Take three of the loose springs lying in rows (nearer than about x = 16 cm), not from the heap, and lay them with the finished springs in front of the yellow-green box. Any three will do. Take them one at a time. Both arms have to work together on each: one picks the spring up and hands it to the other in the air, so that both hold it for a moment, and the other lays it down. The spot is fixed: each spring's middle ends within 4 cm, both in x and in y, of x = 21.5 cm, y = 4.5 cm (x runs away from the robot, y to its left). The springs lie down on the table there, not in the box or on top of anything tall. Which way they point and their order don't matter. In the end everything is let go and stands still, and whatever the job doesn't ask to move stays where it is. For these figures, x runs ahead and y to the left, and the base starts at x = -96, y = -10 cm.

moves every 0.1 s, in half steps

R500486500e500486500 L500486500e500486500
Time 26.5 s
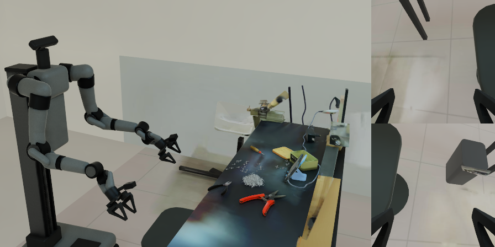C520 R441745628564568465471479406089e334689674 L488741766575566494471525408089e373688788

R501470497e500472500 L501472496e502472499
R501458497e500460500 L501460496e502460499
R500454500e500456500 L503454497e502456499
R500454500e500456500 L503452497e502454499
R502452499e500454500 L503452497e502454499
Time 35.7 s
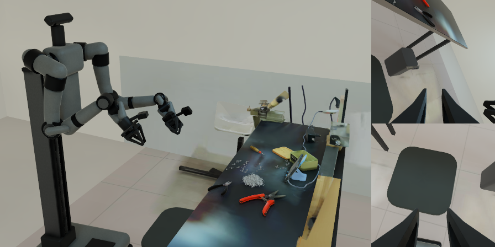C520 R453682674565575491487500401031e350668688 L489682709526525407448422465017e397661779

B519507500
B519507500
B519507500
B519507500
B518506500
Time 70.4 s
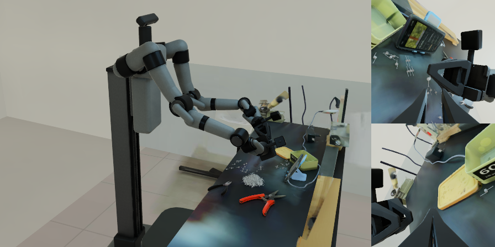C520 R599685680565515574533582454000e494636672 L594682690525523406448421467017e505656770

R514476504500500494500 L505504496
R509482501 L505502496
R508486504 L503502497
R507488502 L503500497
R503494503 L501500497
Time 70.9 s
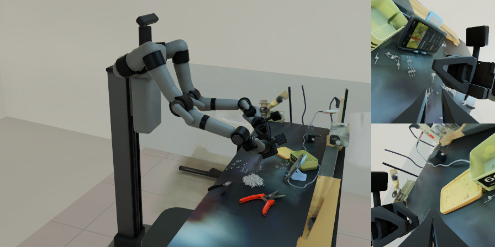C520 R600683680566514574535581454000e494636672 L594682690526524406448422466017e506656770

R504492501 L501500497
R503494501
hold
hold
R500506500
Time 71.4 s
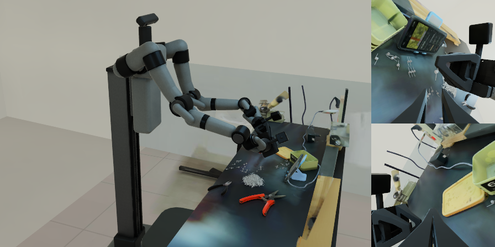C520 R601681680566513574536581454000e494636672 L595682690526524406448422466017e506656770

R500506500
R500504500
hold
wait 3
L496508487499498503500
L494514475
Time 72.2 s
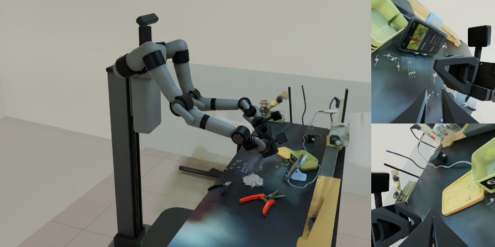C520 R601682681566513574535582454000e494636672 L595682688527524407448422465017e506656769

L491512478
L493518483499500504500
L497516484
L496514482
L498506488499498503500
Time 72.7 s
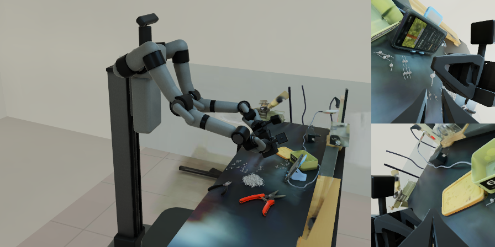C520 R601682680566513574535581454000e494636672 L593684684527524407450421466017e505656766

L501506489
L503508491
L506510492
L508504491
L505502490
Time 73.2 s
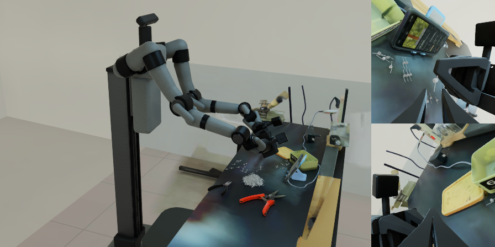C520 R601682680566513574535581454000e494636672 L594686681528524407451420465017e506655764

L504502492
L501502496
hold
hold
hold
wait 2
